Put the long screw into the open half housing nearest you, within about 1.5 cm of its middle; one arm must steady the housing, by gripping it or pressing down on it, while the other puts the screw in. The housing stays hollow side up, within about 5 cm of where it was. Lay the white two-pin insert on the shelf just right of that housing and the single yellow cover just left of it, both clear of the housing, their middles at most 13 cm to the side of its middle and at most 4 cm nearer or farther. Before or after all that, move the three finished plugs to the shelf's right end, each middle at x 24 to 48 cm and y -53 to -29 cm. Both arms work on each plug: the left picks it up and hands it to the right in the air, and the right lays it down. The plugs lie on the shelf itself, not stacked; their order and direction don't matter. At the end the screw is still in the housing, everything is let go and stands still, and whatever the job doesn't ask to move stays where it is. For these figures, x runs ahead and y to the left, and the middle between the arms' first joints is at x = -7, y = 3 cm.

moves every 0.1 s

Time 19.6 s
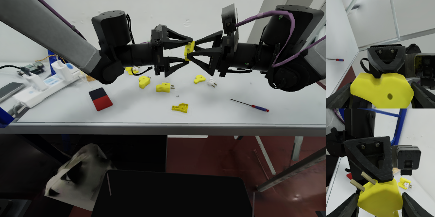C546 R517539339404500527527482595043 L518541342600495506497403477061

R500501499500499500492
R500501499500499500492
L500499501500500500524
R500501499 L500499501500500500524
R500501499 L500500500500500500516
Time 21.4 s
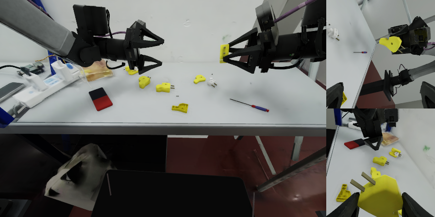C546 R543543342408526530525479595043 L499545350599510497508410457083

R540526486488495473490 L478518501517514516500
R540528483487495473490 L478522499516514517500
R542527481487496473490 L477523497515514517500
R542528481487496473490 L476527496514514518500
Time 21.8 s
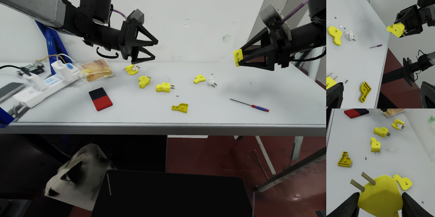C546 R555547343418551526518479596043 L493545355596526491515424436083

R543531482486497473490 L475534496512514519500
R543533483485497472490 L475543497511513520500
R543532484485498472490 L474548496509512521500
R543529485486498473490 L473548496509512521500
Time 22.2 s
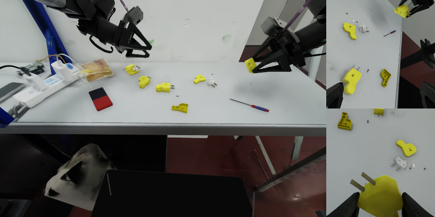C546 R568554344434573520512484598043 L488549358590542488517441421083

R544528486487498473490 L474543498510512521500
R544528487487498473490 L475539500511512520500
R544527488487498473490 L475538500511511520500
R543527488487499473490 L475539500511511520505
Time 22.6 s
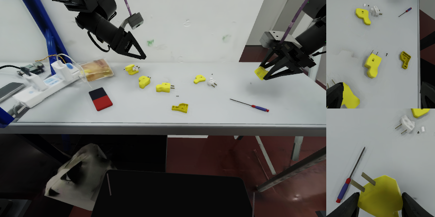C546 R579561345456589514508488599043 L483555361580559488517459410085

R543527489488499473490 L475540502511511520505
R543528488487499473490 L477540504511511519500
R542529489488500473490 L478540505511511519500
R531520489490500481490 L482534500506508515500
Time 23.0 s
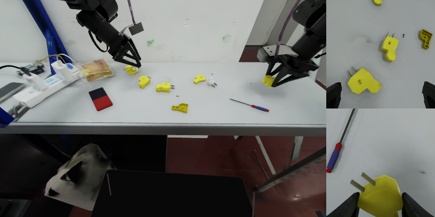C546 R590569346480598507505494600043 L478561364568573493512478403088

R526519489491500482490 L484533500505507514500
R522518490492500483490 L487532499505506513500
R520520491492500484490 L489532499504506513500
R516516490493500488490 L491529498502505510500
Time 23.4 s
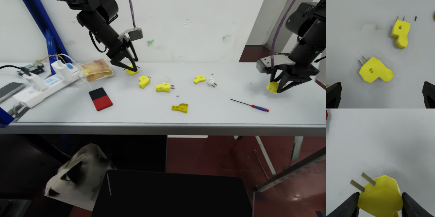C546 R596574345494600503505498600043 L475564366561579497509489401088

R509513492494500492490 L494529497501504509500
R504511493496500496490 L497528496500504508500
R501512493497500498490 L499528495500504507500
R500512492497500499490 L500528493499504507500
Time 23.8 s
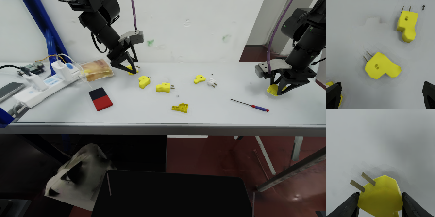C546 R599578346500600501504499600043 L473567368556583500507496400088

R499513489496500499490 L499528493499503507500
R499515487495500499490 L498529492498503507500
R499517485494500500490 L498530492498503507500
R499515486494500500490 L497529491497503506500
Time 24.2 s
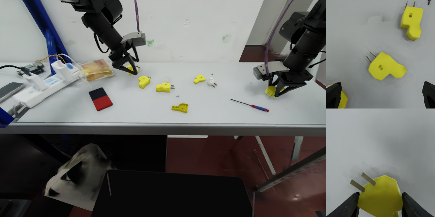C546 R599580347500600503504497600043 L474568369553585503504502400088

R499511486494500500490 L497528490495502505500
R499508486494500500490 L496527489494501504500
R499506485495500500490 L497526489493501503500
R499506485495500500490 L497525488493501503500
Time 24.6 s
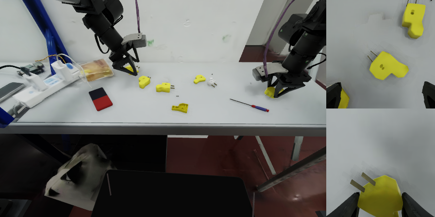C546 R599581347500600503504497600043 L474569369552586505502504400088

R499506485494500500490 L497524488493501503500
R499505485494500500490 L497524489493500503500
R499505485494500500490 L497525488492500503500
R499505486494500500490 L497524488492500503500
R499505485494500500490 L497525488492500503500
R499505486494500500490 L497525488492500503500
R499505485494500500490 L497524488492500503500
R499505486494500500490 L497524488492500503500
R499504486494500500490 L497524488492500503500
R499504486494500500490 L497524488492500503500
R499504486494500500490 L497524488492500503500
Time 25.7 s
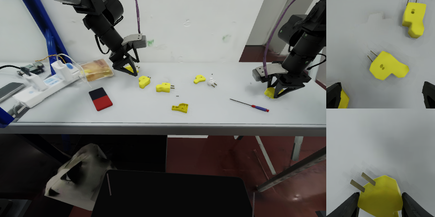C546 R599582347500600503504497600043 L474569369551586505502504400088

R499504486494500500490 L497522488493500503500
R499504486494500500490 L498516490494500502500
R499504486495500500490 L499507493497500501500
R499504487495500500490 L500501497
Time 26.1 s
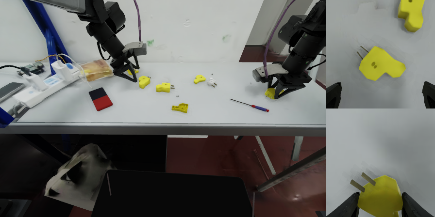C546 R599582346501600501504499600043 L473575367549587500502499400088

R499504489496500500490 L500500497
R499504489496500500490 L501498498
R499504489496500500490 L501498498
R499504489496500500490 L501498498
R499504490496500500490 L500498498
R499504490496500500490 L500498499
R499504490496500500490 L500498499
R499504490497500500490 L500498499
R499504490497500500490 L500498499
R499504490497500501490 L500498499
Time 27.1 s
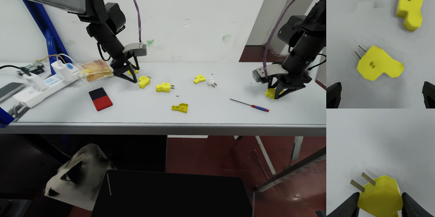C546 R599582346501600501504499600043 L473575366549587499502498400088

R499504491496500501490 L500497499
R499504491497500501490 L500497499
R499504491497500501490 L500497500
R499504491497500501490 L500497499
R499504491497500501490 L500497499
R499503491497500501490 L500497499
R499503491497500501490 L500497500
R499504492497500501490 L500497500
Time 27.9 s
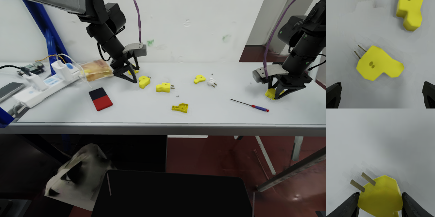C546 R599582345501600501504499600043 L473576366549587499502498400088

R499504492497500501490 L501497500
R499504492497500501490 L501497500
R499503492497500501490 L500497500
R499502495498500500490 L505505501
R500501498499500500490 L508511501
R500500500500500500490 L511515502
L508515502
R500500500500500500524 L507515502
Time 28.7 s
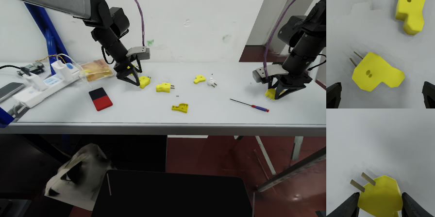C546 R599582345501600501504499600046 L476579366549587498501498400088

R500500500500500500524 L506512504
R500500500500500500516 L506511504
R500498505 L506512503
R500498506 L506512503
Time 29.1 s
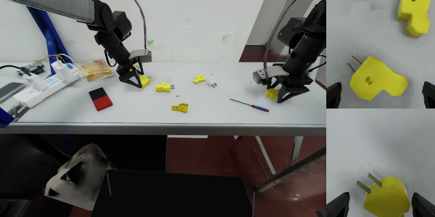C546 R599582344501600499504501600065 L477581366549587499501498400088

R500498506 L505511503
R500498506 L505511503
R500497506 L503508503
R500497506 L502506503
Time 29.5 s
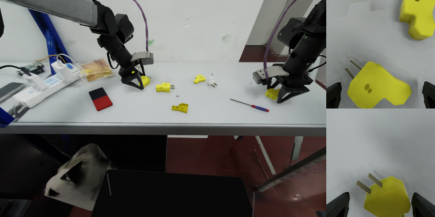C546 R599582344501600499504501600065 L478583366549587499501498400088

R500497506 L501505502
R500497506 L500505502
R500498506 L500505502
R500497506 L500505502
R500498505 L500505502
R500498505 L500505502
R500498505 L500505502
R500498505 L500504502
R500498505 L500503502
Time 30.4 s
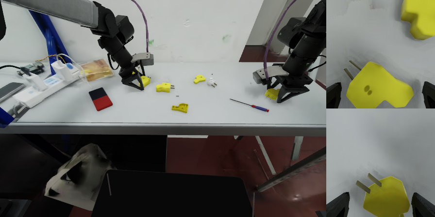C546 R599582344501600499504501600065 L478584366549587499502498400088

R500498505 L501501502
R500498505 L501499502
R500499504 L501499502
R500499502 L501499502
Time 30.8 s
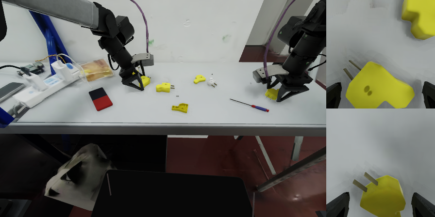C546 R599582345501600500504500600065 L478585366549587499502497400088

L501499502
hold
L501499502
L501499502
L501499502
L501499502
L501498501
L501498501
L501498501
